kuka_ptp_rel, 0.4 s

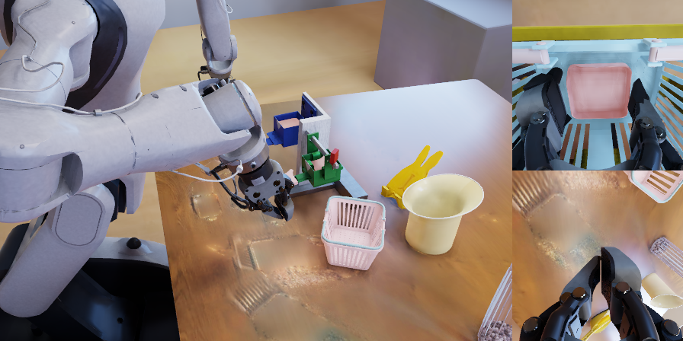R joints -8 -4 -1 -132 -65 -44 44, 353 -289 217, 39 11 -91, 87 28 41, 0. L joints 2 -37 79 -74 -137 9 6, 210 585 -42, -5 22 -97, 98 22 0, 60. Camera 282 -989 822, 3 81 -59, 100 -3 0

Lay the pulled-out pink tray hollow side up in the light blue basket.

L: PTP_REL {A1 0.67, A2 -0.38, A3 -0.32, A4 0.57, A5 -0.32, A6 -0.03, A7 -0.14}
L: GRIP(45.4)
